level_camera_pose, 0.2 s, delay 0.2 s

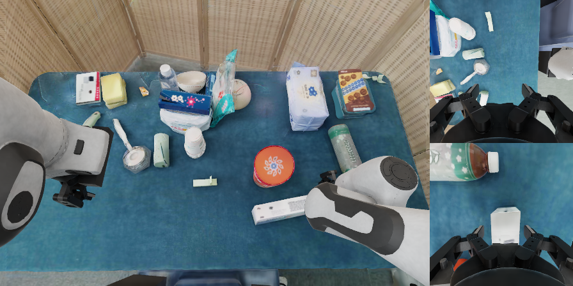R 352 784 124, 1 100 1, 18 0 -98, 80. L -244 517 135, -1 100 4, -8 4 -100, 85. Camera 830, 1 93 37, 100 -1 0
R588696281501600501518500402080 L439629284499600504492504400085

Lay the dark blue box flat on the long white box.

R577674286500600500518500402080
